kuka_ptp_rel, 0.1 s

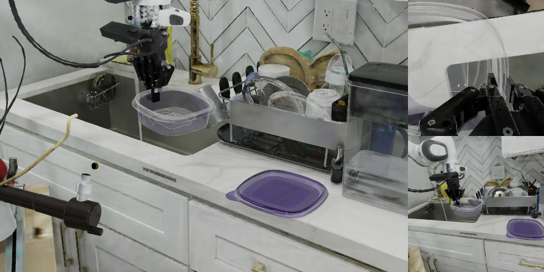R joints 11 -24 -4 -143 -2 119 -18, 406 50 132, -2 -1 -100, -44 90 0, 16. Camera 164 -1197 557, 26 88 -39, 96 -28 0

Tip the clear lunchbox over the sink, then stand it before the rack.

PTP_REL {A1 0.55, A2 -1.11, A3 0.05, A4 0.00, A5 1.03, A6 -1.24, A7 0.02}
GRIP(0.2)
